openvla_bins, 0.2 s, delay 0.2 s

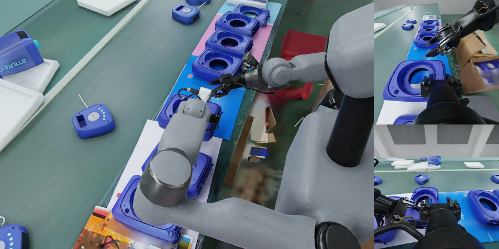R 76 -140 1150, -76 13 63, 37 -71 60, 65. L 93 -28 1150, 25 1 97, 93 28 -25, 49. Camera 985, 0 -64 -77

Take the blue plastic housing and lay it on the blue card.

128 128 128 128 128 128 185 129 125 126 128 128 128 20
